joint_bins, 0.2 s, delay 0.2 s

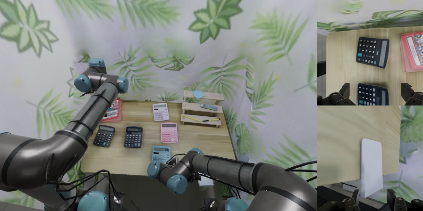R joints 134 -86 139 -103 -126 234, 163 -177 56, 3 -78 -62, 5 -62 78, 52. L joints 82 -84 94 -88 -92 -278, 482 361 244, -22 0 -98, 98 0 -22, 88. Camera -65 48 986, 63 0 -77, 3 -100 2

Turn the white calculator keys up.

128 128 128 128 128 128 150 128 128 128 128 128 128 254
